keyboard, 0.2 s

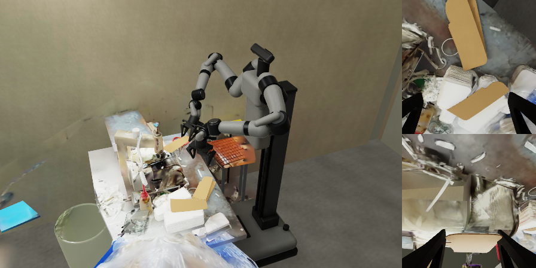R -83 1146 1637, -38 83 -40, 73 0 -68, 54. L 0 1089 1366, 0 100 1, 81 0 -58, 89. Camera 1320, 0 56 83, 100 0 0

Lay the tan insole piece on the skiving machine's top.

R> a4 f1 w6 e2 x6 L> d3 r1 s2
